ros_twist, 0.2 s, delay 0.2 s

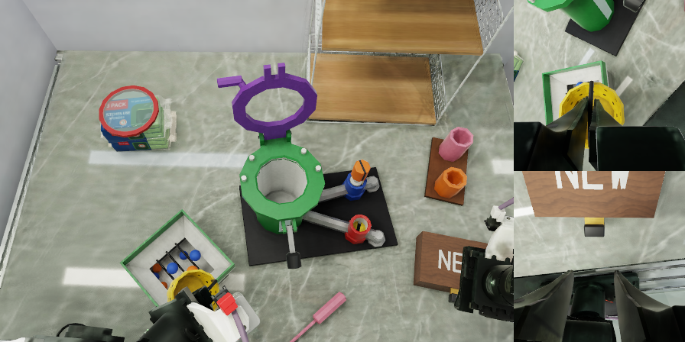R 132 -344 108, 24 -4 -97, -16 -99 0, 44. L 108 98 219, 70 -44 -57, -70 -59 -41, 5. Camera 6 -4 869, 43 5 -90, 5 -100 -3

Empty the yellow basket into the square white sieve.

right_twist: {linear: {x: 0.000, y: 0.000, z: 0.000}, angular: {x: 0.00, y: 0.00, z: 0.00}}
right_gripper: {position: 0.044}
left_twist: {linear: {x: -0.003, y: -0.072, z: -0.103}, angular: {x: -0.47, y: 0.10, z: 0.00}}
left_gripper: {position: 0.000}
